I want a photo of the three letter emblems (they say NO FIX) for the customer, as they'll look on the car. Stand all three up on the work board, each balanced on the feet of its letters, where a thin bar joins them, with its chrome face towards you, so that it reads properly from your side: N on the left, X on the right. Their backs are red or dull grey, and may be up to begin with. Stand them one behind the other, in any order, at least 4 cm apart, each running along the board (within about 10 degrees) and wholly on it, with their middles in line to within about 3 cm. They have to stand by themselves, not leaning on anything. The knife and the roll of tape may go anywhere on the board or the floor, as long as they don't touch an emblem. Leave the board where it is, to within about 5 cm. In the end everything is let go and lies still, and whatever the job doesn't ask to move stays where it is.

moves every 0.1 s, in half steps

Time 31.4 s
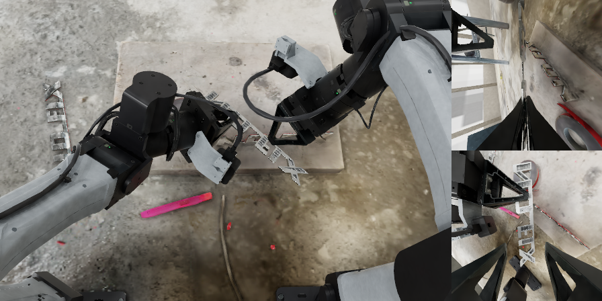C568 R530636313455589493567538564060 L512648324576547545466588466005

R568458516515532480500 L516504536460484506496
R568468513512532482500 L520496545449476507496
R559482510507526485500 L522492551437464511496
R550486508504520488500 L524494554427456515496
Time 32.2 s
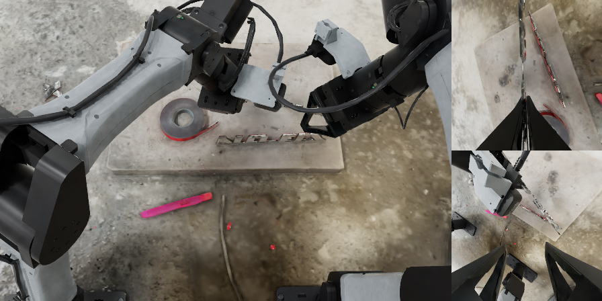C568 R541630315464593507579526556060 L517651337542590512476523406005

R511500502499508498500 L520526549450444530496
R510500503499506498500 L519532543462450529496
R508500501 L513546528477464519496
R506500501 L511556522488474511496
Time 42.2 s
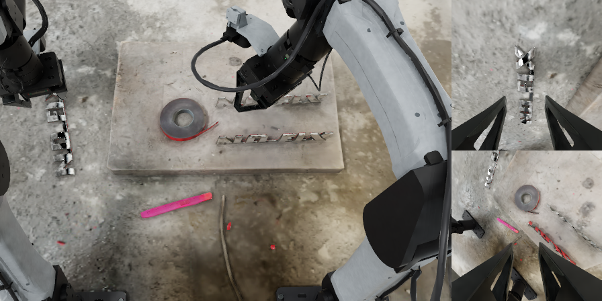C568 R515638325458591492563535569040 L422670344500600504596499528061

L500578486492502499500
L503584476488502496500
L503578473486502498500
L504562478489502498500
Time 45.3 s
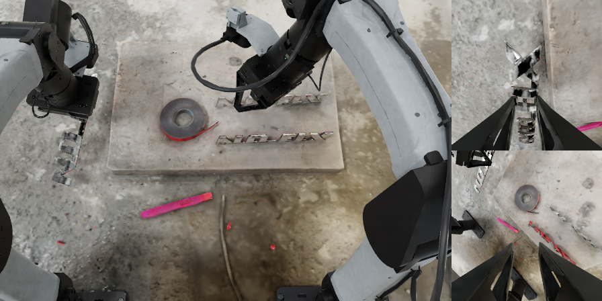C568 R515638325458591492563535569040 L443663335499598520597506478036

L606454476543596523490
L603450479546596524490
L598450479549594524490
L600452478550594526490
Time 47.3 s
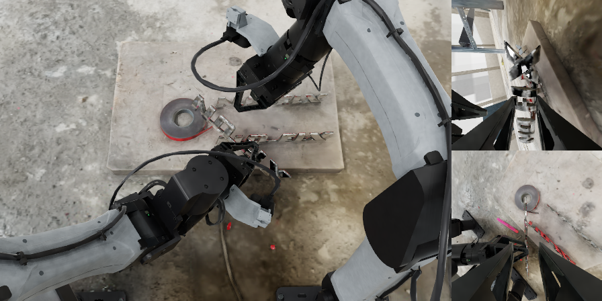C568 R515638325458591492563535569040 L520655311560543567468590471036

L520456503509502491490
L521456502507502490490
L521456502507504490490
L521456502507504490490
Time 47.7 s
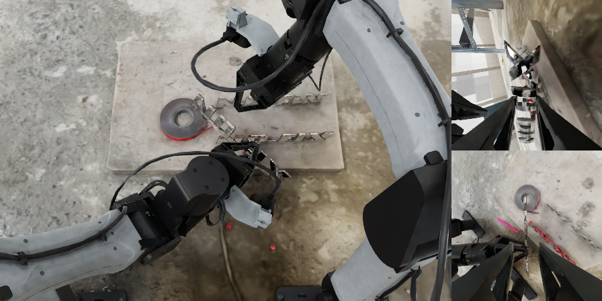C568 R515638325458591492563535569040 L520654311560542568468590472036

L520458503507502490490
L517462503506502491490
L511472502503502493490
L504482502
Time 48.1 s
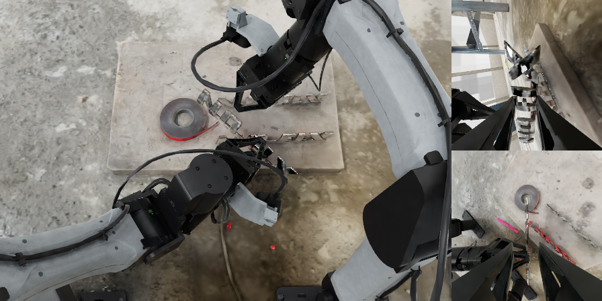C568 R515638325458591492563535569040 L522650311562539568471592474035

L500488500
L500496500
hold
hold
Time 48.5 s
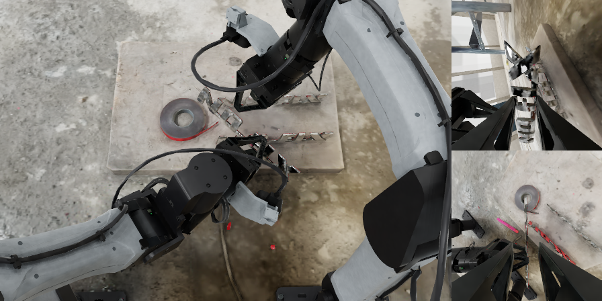C568 R515638325458591492563535569040 L522649311563538568471592475035

hold
R493514500
R484528502
R476548497
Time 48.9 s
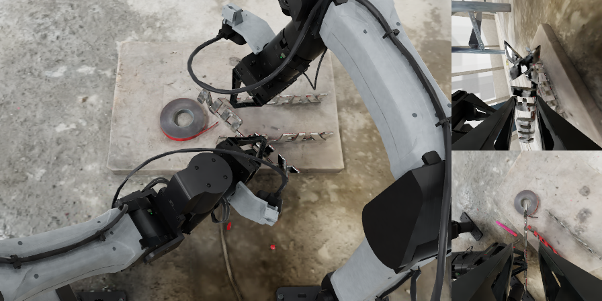C568 R512639327457590495562533571040 L522649311562538568471592475035

R475566489492502499500
R480568485490504497500
R484564482488504496500
R490552483489504498500
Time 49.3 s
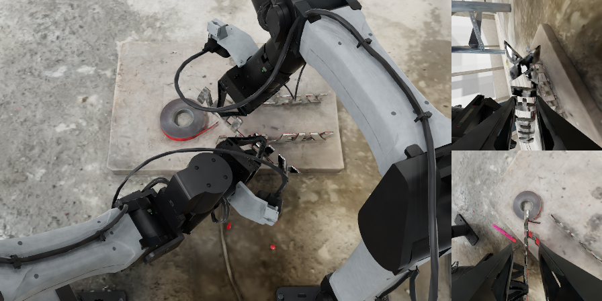C568 R508647327457590495561533571040 L522649311563538568471592475035

R494544485490504497500
R498532484490504497500
R503522483490504497500
R505518487492504496500
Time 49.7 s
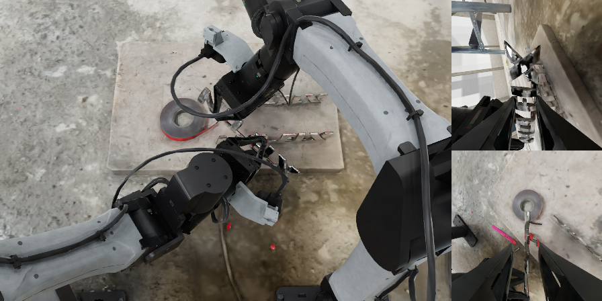C568 R507650327457590495562534571040 L523649311563538568472592474035

R506518488493504497500
R506518488493502497500
R505518487493502497500
R505510489494502499460
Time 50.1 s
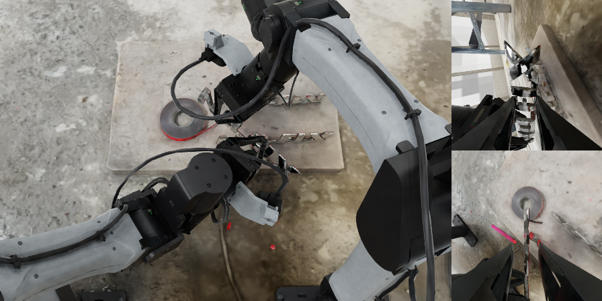C568 R507651326458590493563535570028 L523649311563538568472592474035

R503506493497502500460
R500502497497500500484
R500500497498500501494
R500500497498500501494
R500500497500500500494
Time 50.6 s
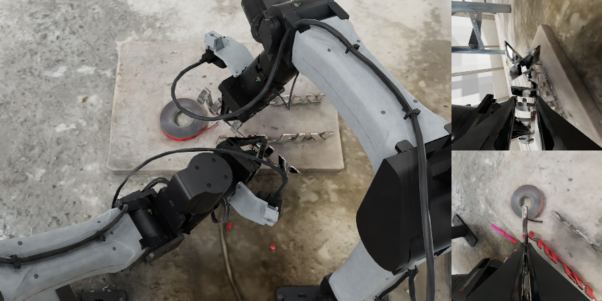C568 R508652326458590493563535569007 L523649311563538568472592474035

L500500500503500500527
L500500500503500500527
L498500501501498502517
R500494503 L496504501
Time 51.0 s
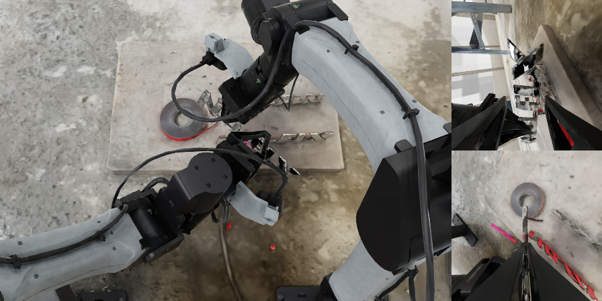C568 R508652325458590492564535569006 L523649311563538568472593475061

R498494501 L497502502
R500494503
R498496501 L485494486
R498494501 L472486471
R500496503 L459474456
R500496503 L447480447
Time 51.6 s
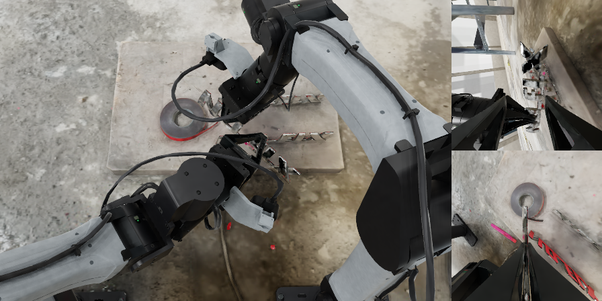C568 R508652325458590492564535569006 L519644307564537568472593476062

R503496518504494499494 L447498449
R509498533507488500494 L451504456
R518498563515474497494 L460510465
R526504585523460494494 L466514470
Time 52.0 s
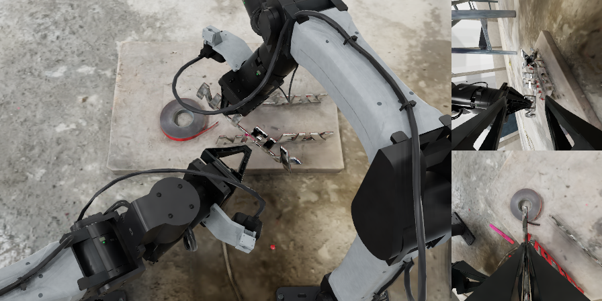C568 R508651330458591493559533574007 L513640300564536568472593477062

R538512605532440490494 L477520482
R544512614537424486494 L483526490
R546518620540414484494 L487532495495498503500
R547522621542408483494 L488534494495498503500
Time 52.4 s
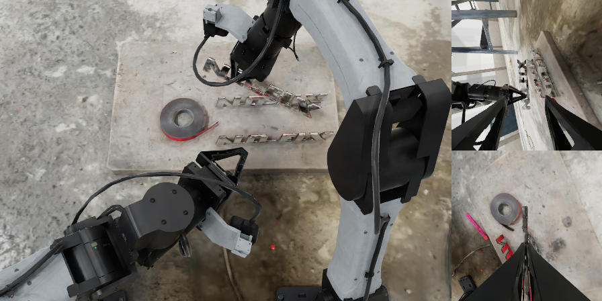C568 R513652348465594495531517593007 L512639299564535568473593477062

R545540608534416483494 L488532494495498503500
R544554596528426485494 L489528495
R535570563518448487494 L492518496
R527578535510468490494 L496510498
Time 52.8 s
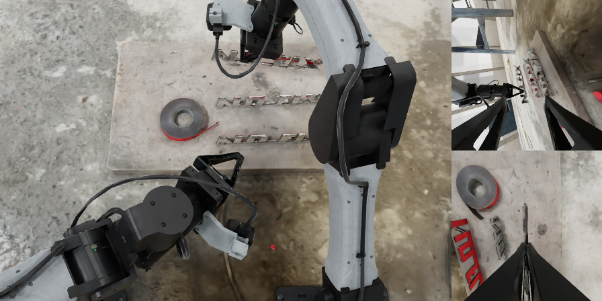C568 R517659362472596498500502600007 L511642299563538568472593475062

R519568516505482494494 L497504500
R519566499495490493494
R518552497497494495494
R517546500
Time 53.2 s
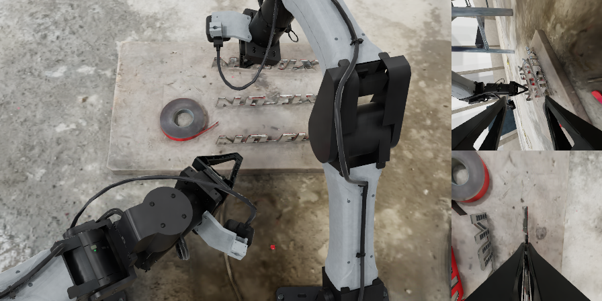C568 R517667363472596498495501600007 L511643299563538568472593475062

R518540497497498495494
R517532500
R517530500
R517530500
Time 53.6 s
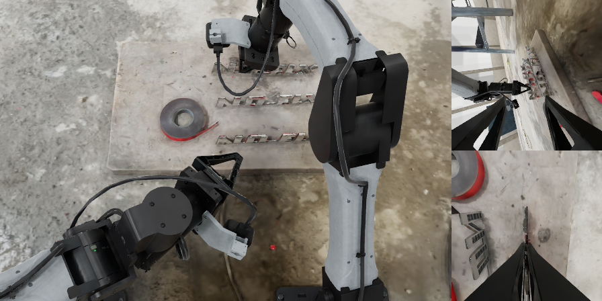C568 R517670363473596498494501600007 L511642299563538568472593475062

R516524498
R516520498
R516520498
R516520498
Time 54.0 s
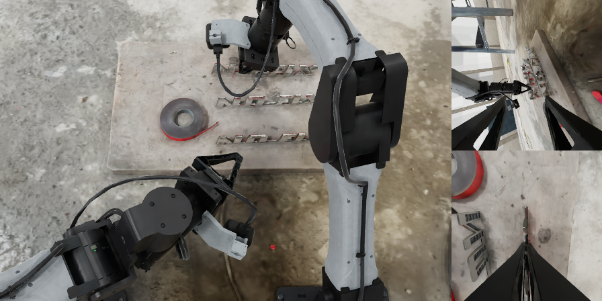C568 R517671363473596498494501600007 L511642299563538568472593475062

R516518498
R516516498
R514516500
R514516500
R514516500
R514516500
R512516499
R512514499
R512514499
R512516499
R512516499
R512514499
R512516499
R512516499
R512516499
R507508500
R502502499
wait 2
R502502503
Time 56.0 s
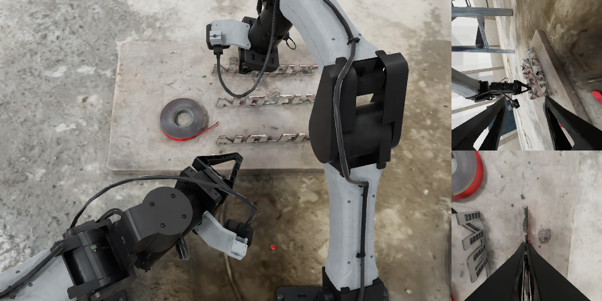C568 R517671363473596498494500600007 L511642299563538568472593475062

R502502503
R502502503499502498521
R502502503499502498521
R500500503500502500515
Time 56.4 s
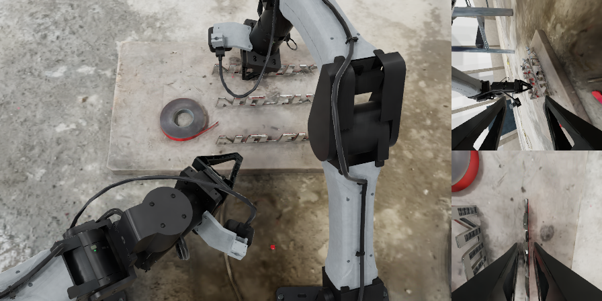C568 R519673363476597496494503600026 L511642299563538568472593475062

R491490504
R486482505503500505500
R486482505503500505500
R488476504
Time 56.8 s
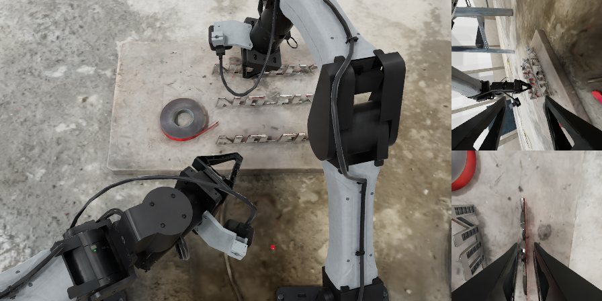C568 R519672364476597497494502600026 L511642299563538568472593475062

R492474499
R492458499
R492446499
R491428501
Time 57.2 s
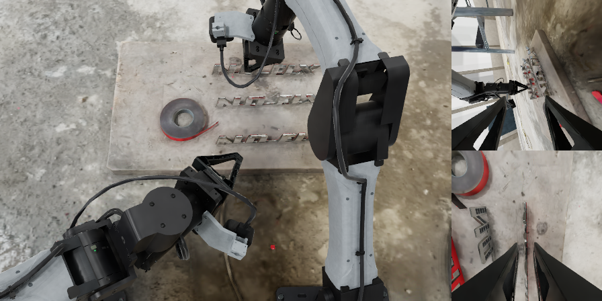C568 R519664363476597497494502600026 L511642299563538568472593475062

R492420503
R497424495506502505500
R500432486512500506500
R508436460503500505500
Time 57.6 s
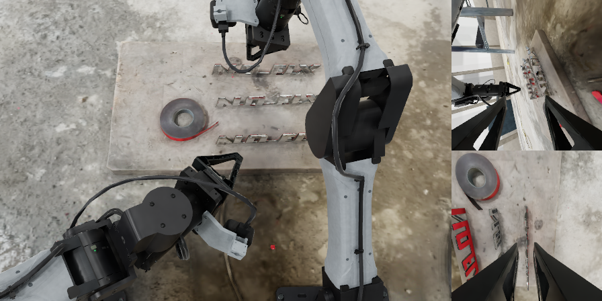C568 R520654362476597498494501600026 L511642299563538568472593475062

R514418444501500504500
R516422440
R518438443498500504500
R517456451
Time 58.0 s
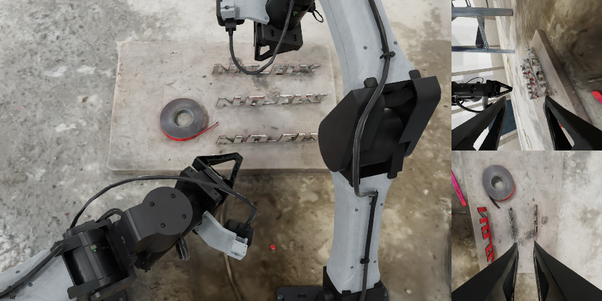C568 R522644355475597498494500600026 L511642299563538568472593475062

R514468458
R507478468
R504480478
R501482484
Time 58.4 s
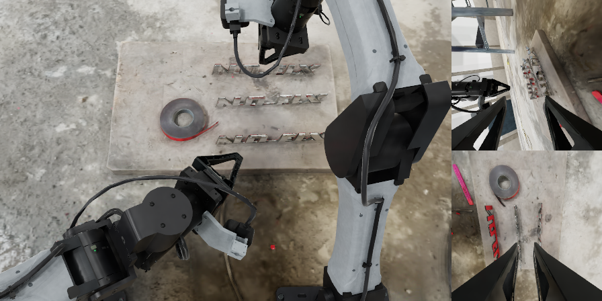C568 R523642352476597497495501600026 L511642299563538568472593475062

R501486484
R501486484
R501486484
R500484490
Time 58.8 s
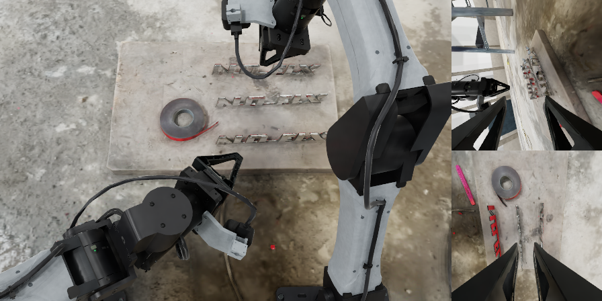C568 R523641351475597497494502600026 L511642299563538568472593475062

R500490493
R499498496
hold
hold
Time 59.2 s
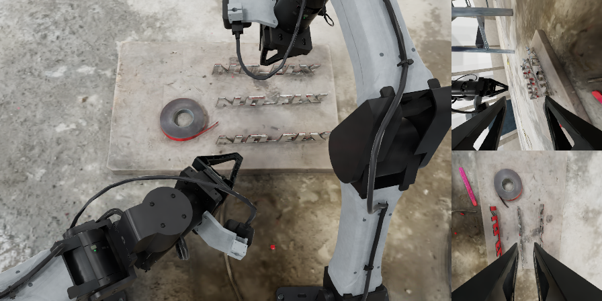C568 R523640350474596497494501600026 L511642299563538568472593475062

hold
hold
hold
hold
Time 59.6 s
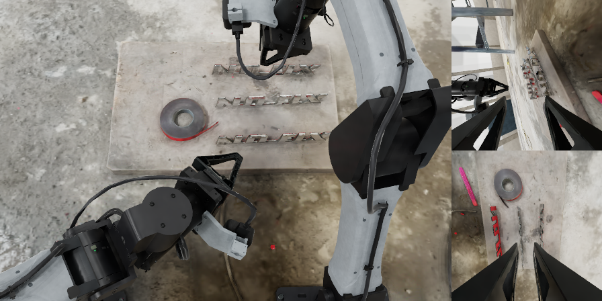C568 R523640350474596497494501600026 L511642299563538568472593475062

hold
hold
hold
hold
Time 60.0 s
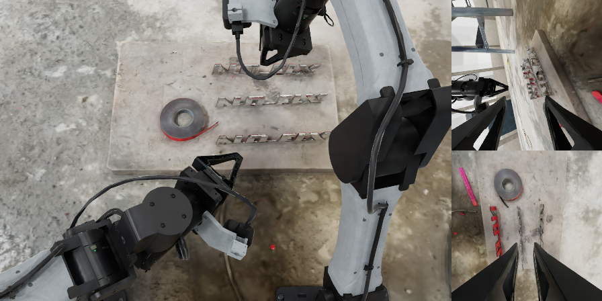C568 R523640350474596497494501600026 L511642299563538568472593475062

hold
hold
hold
hold
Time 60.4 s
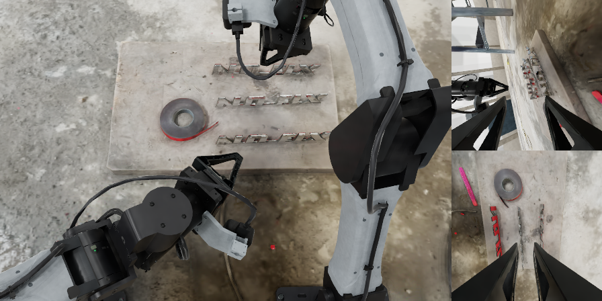C568 R523640350474596497494501600026 L511642299563538568472593475062

done
